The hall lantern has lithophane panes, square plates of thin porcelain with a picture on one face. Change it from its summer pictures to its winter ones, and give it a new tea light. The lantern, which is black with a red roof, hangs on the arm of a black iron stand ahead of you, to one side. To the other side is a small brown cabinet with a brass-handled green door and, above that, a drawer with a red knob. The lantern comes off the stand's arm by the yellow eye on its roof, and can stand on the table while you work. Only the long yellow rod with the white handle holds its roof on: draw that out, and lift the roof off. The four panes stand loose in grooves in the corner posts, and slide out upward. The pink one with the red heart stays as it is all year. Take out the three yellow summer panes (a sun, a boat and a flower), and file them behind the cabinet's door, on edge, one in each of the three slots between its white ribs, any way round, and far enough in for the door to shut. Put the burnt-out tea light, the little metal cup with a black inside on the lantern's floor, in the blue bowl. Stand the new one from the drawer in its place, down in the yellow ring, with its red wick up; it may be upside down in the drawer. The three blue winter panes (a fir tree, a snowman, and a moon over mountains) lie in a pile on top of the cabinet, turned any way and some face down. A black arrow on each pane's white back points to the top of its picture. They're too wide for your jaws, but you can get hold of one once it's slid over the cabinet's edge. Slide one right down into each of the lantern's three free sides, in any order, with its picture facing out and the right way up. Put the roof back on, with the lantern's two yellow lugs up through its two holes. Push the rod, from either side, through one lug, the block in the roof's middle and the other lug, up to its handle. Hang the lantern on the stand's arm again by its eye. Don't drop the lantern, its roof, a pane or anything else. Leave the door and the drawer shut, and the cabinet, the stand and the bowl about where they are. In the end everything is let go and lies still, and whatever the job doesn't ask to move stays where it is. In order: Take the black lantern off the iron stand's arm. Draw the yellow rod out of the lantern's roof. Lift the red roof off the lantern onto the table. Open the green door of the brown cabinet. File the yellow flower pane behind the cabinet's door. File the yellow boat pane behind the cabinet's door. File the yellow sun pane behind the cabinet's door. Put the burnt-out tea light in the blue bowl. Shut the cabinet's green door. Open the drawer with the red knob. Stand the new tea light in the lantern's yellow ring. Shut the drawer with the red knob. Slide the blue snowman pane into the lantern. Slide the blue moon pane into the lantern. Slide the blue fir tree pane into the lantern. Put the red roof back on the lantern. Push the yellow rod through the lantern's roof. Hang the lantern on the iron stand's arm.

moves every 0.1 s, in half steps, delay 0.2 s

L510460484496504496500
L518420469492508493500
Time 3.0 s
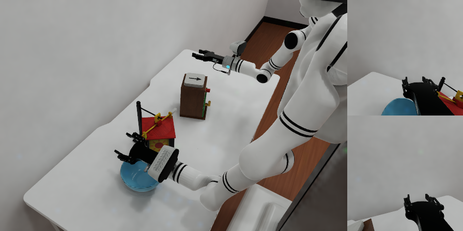C543 R525653529417504555555518582062e609602465 L457659390416507554548465580062e551605331

L517420485479526481500e532438327
L515440513467544470500e463404340
L517460543458550461492e402380375
L512476547454546462492
L517482556456536461492
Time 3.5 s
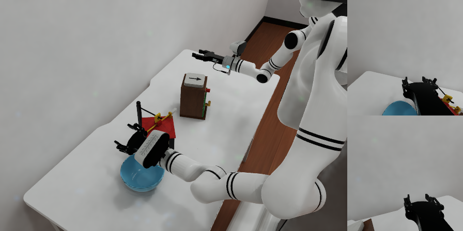C543 R525653529417504555555518582062e609602465 L460648393434533567558466574060e546591311

L510476551452528466500
L522468558450520467500
L525462559447516470500
L544458565445512474500e415382647
L555462562441508476500e443410673
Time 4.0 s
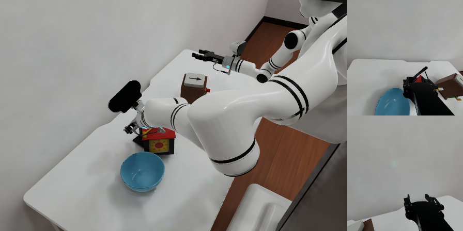C543 R525653529417504555555518582062e609602465 L469646407472582550562476575053e513557323

L559456560439506481500
L571462556437504482500
L548476539462504490500
L524490526490504498500
hold
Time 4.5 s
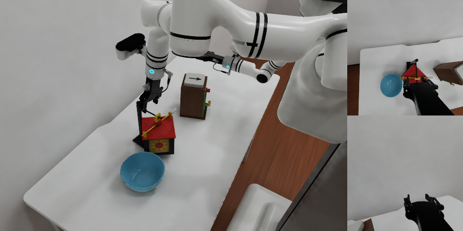C543 R525653529417504555555518582062e609602465 L482639418487598511562500578053e505543354

hold
hold
hold
hold
hold
hold
